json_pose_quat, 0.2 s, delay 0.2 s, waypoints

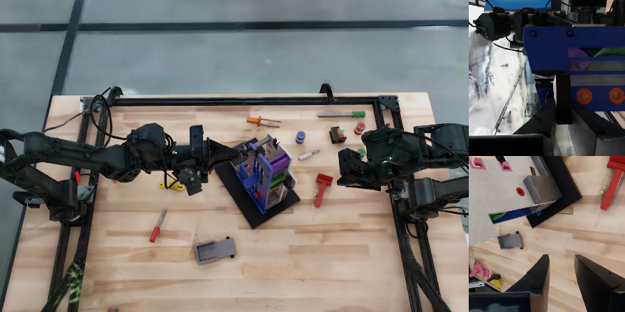R 9 -236 219, 2 58 -82, -3 -82 -58, 19. L 59 20 271, 5 -100 -2, -1 2 -100, 9. Camera -310 11 1041, 43 1 -90, 0 -100 -1
{"right": {"position": [0.009, -0.236, 0.219], "rotation": [0.303, -0.953, 0.019, -0.005], "gripper": 0.019}, "left": {"position": [0.059, 0.020, 0.271], "rotation": [0.016, -0.020, 0.712, -0.701], "gripper": 0.009}}

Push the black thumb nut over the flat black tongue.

{"right": {"position": [0.010, -0.236, 0.219], "rotation": [0.304, -0.952, 0.021, -0.006], "gripper": 0.020}, "left": {"position": [0.064, 0.013, 0.271], "rotation": [0.012, -0.016, 0.713, -0.701], "gripper": 0.000}}
